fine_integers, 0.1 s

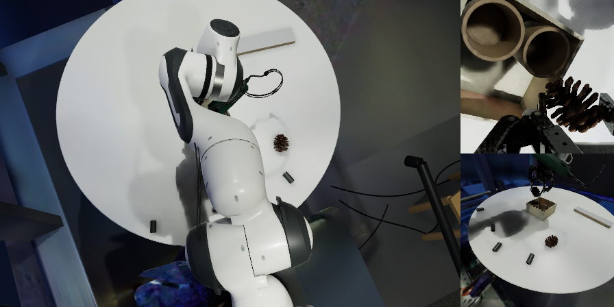R 625 -30 113, -11 39 -91, -45 80 40, 55. Camera 203 19 1212, 23 -10 -97, -38 -92 0
62520,-2957,11320,7427,-29698,-6480,5514

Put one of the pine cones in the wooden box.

63360,-4001,12237,3872,-30073,-8177,1440
